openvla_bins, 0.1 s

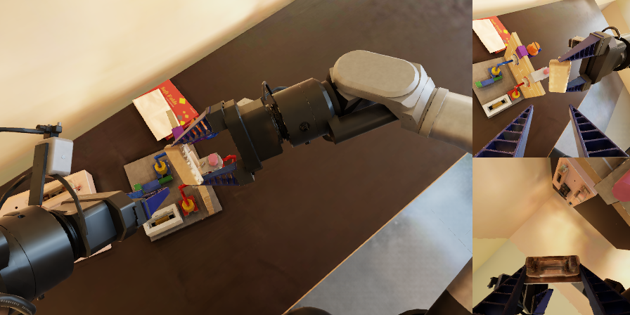R -77 8 551, -93 34 16, 37 79 48, 73. L -125 50 503, 48 -31 82, 84 -12 -54, 53. Camera 810, 0 -35 -94

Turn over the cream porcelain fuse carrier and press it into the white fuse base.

125 132 127 120 127 127 80 128 128 128 128 128 128 131
